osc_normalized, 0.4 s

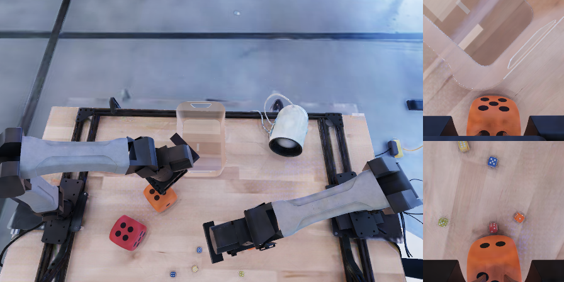R -87 -116 101, -3 11 -99, 97 24 0, 23. L 53 147 101, 12 -13 -99, -75 -67 0, 28. Camera -144 5 884, 40 -2 -91, -2 -100 1

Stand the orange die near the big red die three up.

[-0.080, -0.127, 0.250, 0.112, 0.031, 0.134, 0.38, -0.099, -0.037, -0.027, 0.001, 0.000, -0.069, 0.25]
